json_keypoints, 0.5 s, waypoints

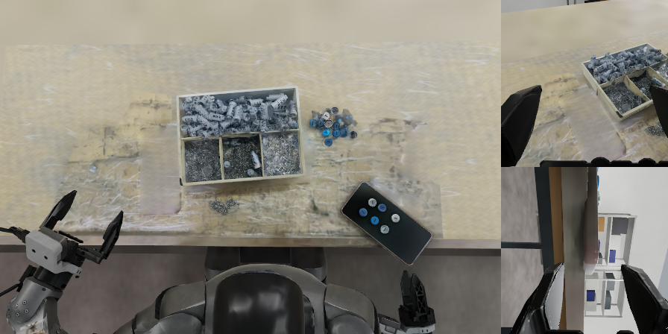R 26 -306 8, 99 11 0, 0 1 100, 44. L 164 277 227, 88 -37 -29, -38 -93 3, 82. Camera 151 4 860, 13 3 -99, 1 -100 -3
{"right": {"points": [-93.6, -319.8, 7.5, 25.7, -306.4, -24.7, 25.6, -305.7, 39.7]}, "left": {"points": [58.3, 321.5, 262.3, 145.0, 230.1, 228.5, 183.5, 324.3, 225.9]}}

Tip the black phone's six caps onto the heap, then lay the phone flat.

{"right": {"points": [-47.7, -333.8, 7.8, 67.6, -301.0, -22.1, 67.6, -300.4, 36.9]}, "left": {"points": [58.3, 321.4, 262.3, 144.9, 230.0, 228.5, 183.5, 324.2, 225.9]}}
